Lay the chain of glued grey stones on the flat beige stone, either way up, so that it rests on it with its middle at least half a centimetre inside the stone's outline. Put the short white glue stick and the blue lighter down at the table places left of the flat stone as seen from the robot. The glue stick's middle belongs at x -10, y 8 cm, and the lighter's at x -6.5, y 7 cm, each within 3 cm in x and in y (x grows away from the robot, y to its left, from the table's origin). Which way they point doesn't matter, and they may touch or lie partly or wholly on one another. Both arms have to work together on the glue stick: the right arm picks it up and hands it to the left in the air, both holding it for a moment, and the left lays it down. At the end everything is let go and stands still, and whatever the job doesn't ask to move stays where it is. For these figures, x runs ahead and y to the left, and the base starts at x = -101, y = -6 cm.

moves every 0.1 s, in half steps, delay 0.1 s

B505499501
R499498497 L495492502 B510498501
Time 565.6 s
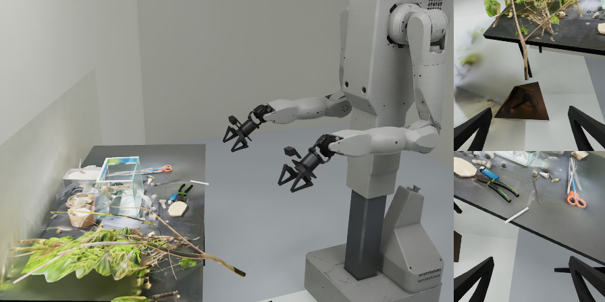C520 R502685771427564478459484590089e642651823 L553678641429560463465515592089e690651704 E500549

R499496497 L494492504 B515497501
R498496499 L495494502 B518497501
R497498497 L497496501 B519496501
R499498497 B519496501
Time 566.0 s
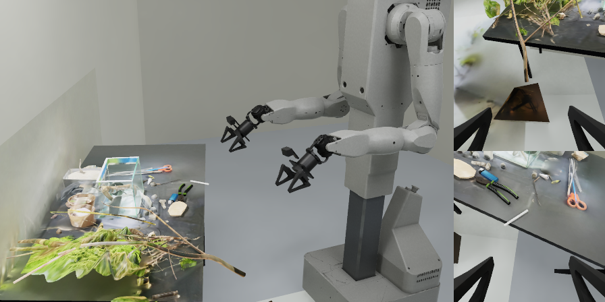C520 R498685770427564478459484590089e639651822 L549678640429560463465515592089e687651703 E500549

B519496501
B519496501
B519496501
B520496501
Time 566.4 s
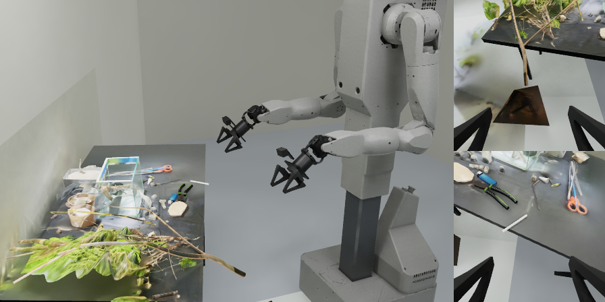C520 R494685769427564478459484590089e635651820 L545678639429560463465515592089e683651702 E500549

B520495501
B520495501
B519495501
B519496501
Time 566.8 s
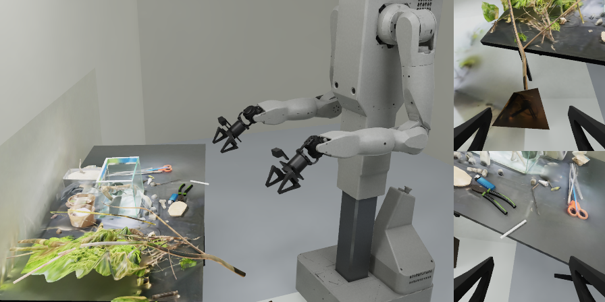C520 R489685768427564478459484590089e630651819 L540678638429560463464515592089e678651701 E500549

B519496502
B519496502
B520496501
B520496501
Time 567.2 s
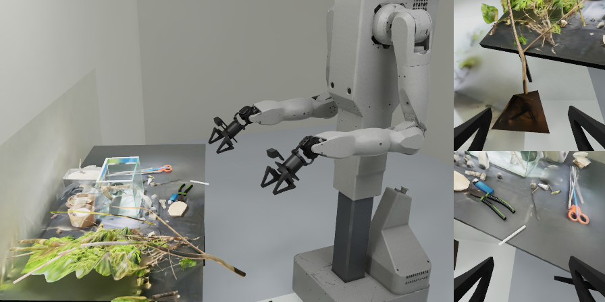C520 R484685766427564478459484590089e625651818 L536678636429560463464515592089e674651700 E500549

B520495501
B519495501
B519495501
B519496502
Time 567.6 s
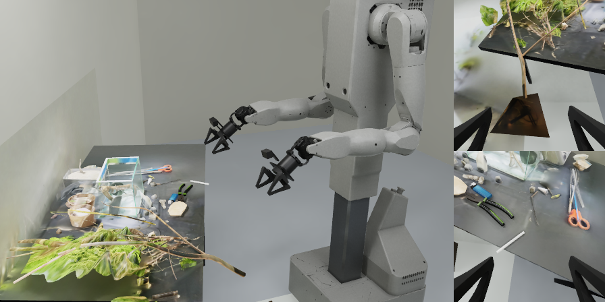C520 R479685765427564477459484590089e620651817 L531678635429560463464515592089e669651699 E500549

B519496502
B520496501
B520496501
B520496501
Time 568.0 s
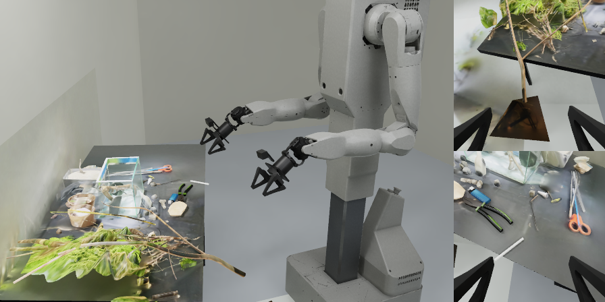C520 R475685763427564477458484590089e616651816 L527678634429560462464515592089e665651698 E500549

B519495501
B519495501
B519495501
B519496502
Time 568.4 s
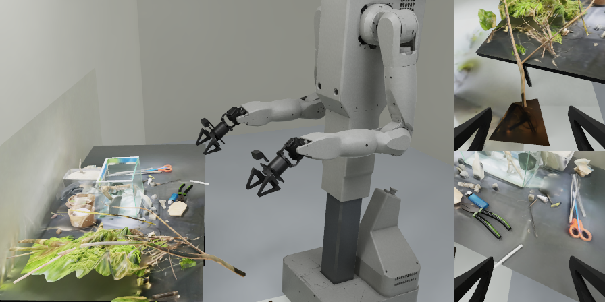C520 R470685762427564477458484590089e610651814 L522678632429560462464515592089e660651697 E500549

B519496502
B519496501
B519496501
B520496501
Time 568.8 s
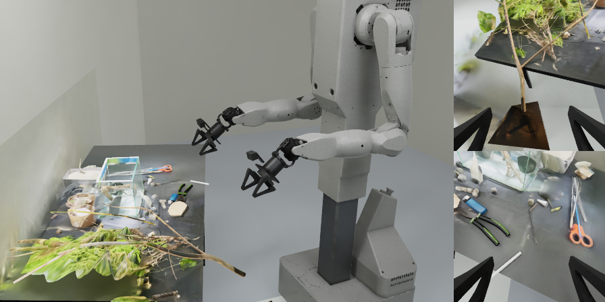C520 R465685760427564477458484589089e606651813 L518678631429560462463515592089e655651695 E500549

B520496501
B520495501
B520495501
B519495502
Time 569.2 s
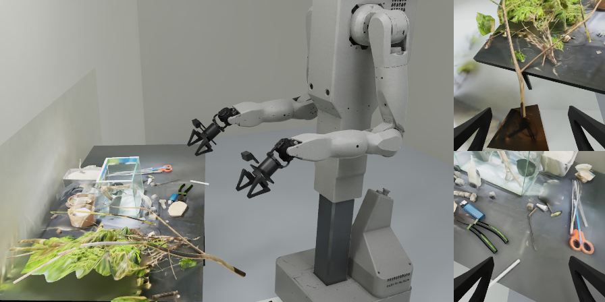C520 R461685759427564477458484589089e601651812 L514678629429560462463515592089e651651694 E500549

B519496502
B519496501
B519496501
B519496501
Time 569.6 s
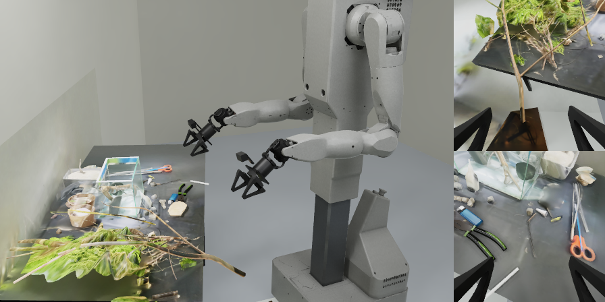C520 R456685757427564477458484589089e596651811 L509678628429560462463515592089e646651693 E500549

B519496501
B519495501
B520495501
B520495502
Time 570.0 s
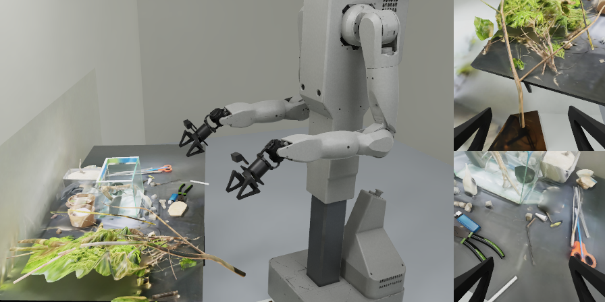C520 R451685756427564477458484589089e591651809 L504678626430560462463515592089e641651692 E500549

B520496502
B519496501
B519496501
B519496501
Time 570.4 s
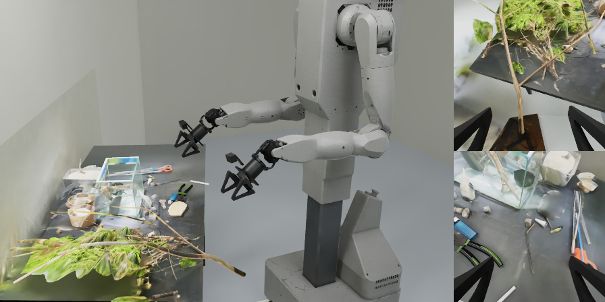C520 R446685754427564476457484589089e586651808 L500678625430560462463515592089e637651691 E500549

B519496501
B520496501
B520495501
B519495502
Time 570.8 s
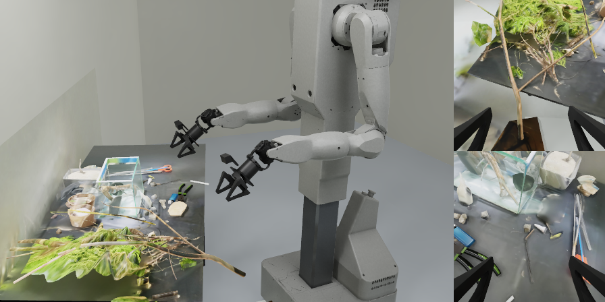C520 R442685752427564476457484589089e582651807 L496678623430560461463515592089e632651690 E500549

B519495502
B519496501
B519496501
B520496501
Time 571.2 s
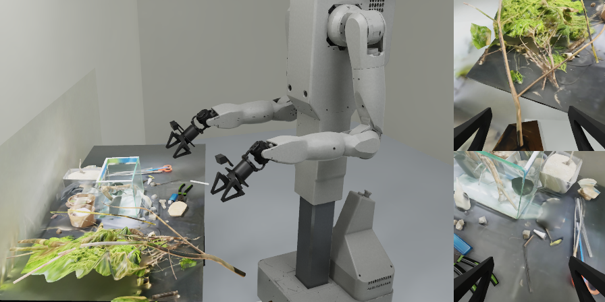C520 R437685751427564476457484589089e577651806 L491678622430560461462515591089e628651688 E500549

B520496501
B520495501
B519495502
B519495502
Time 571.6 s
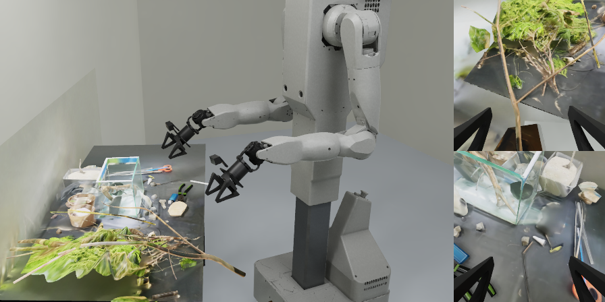C520 R433685749427564476457484589089e573651804 L487678621430560461462515591089e624651687 E500549

B519496501
B519496501
B519496501
B519496501
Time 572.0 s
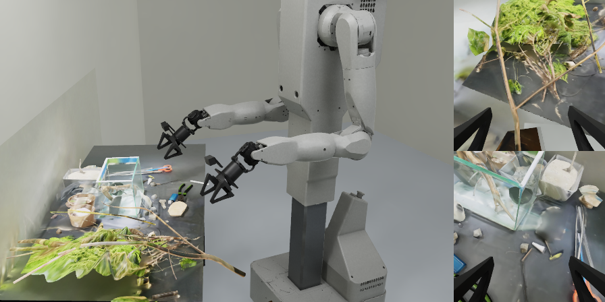C520 R427685748427564476457484589089e567651803 L482678619430560461462515591089e619651686 E500549

B519495501
B519496501
B520495502
B520496502
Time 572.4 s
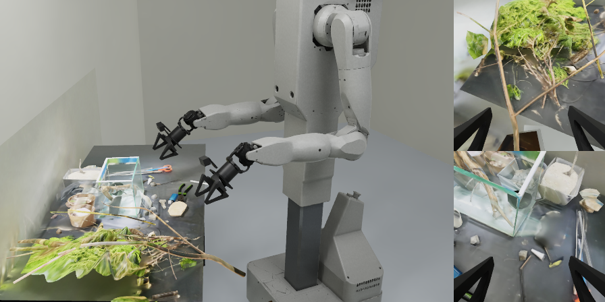C520 R423685746428564476456484589089e562651802 L478678618430560461462515591089e614651685 E500549

B520496501
B519496501
B519496501
B514496501
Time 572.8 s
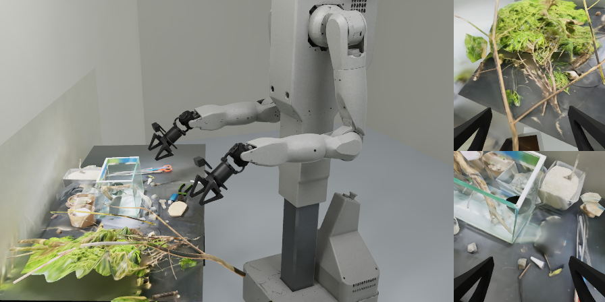C520 R418685744428564476456484589089e558651800 L473678616430560461462515591089e610651684 E500549

B509497501
B505498501
hold
hold
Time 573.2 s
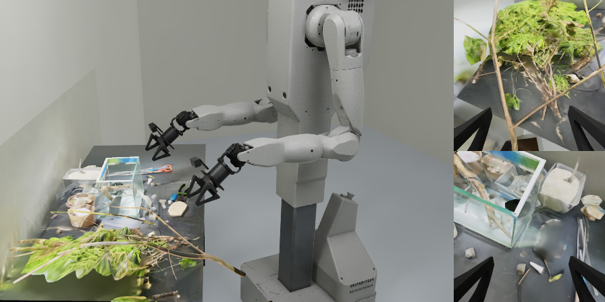C520 R416685744428564475456484589089e555651800 L471678615430560461462515591089e608651683 E500549

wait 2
R505504502503494499500 L497502507501504498500
R512506503505486498500 L493506515501506498500
R519512506512474499500 L488512527500514496500
R525516513516468498500 L483514534499518493500
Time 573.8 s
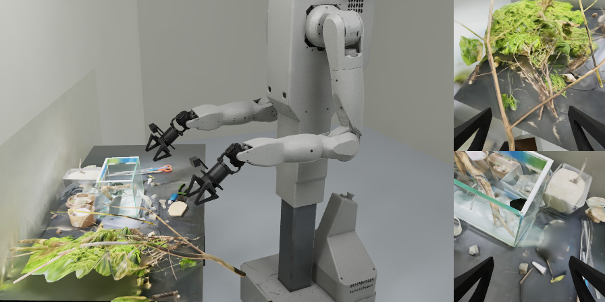C520 R418686742431566470448484584089e553650806 L470679619429561465466514593089e608651682 E500549

R529520519518464499500 L479518537497522492500
R528518521518464499500 L478518538497524492500
R527514519518464499500 L477520542500526491500
R528514517518462499500 L477520540498526490500
